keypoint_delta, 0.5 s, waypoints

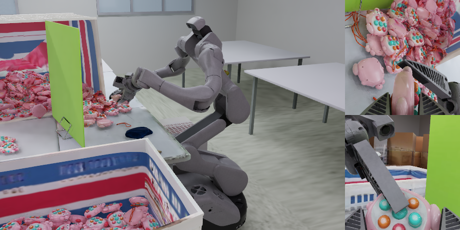R -299 566 1821, -21 8 -97, -98 -7 20, 99. L -294 557 1805, -46 55 70, 19 -71 68, 37. Base. Camera 760, 0 34 94, 100 0 0

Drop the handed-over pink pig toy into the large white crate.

R503489541512509493473504510 L501494489492527474506475524 B500500500
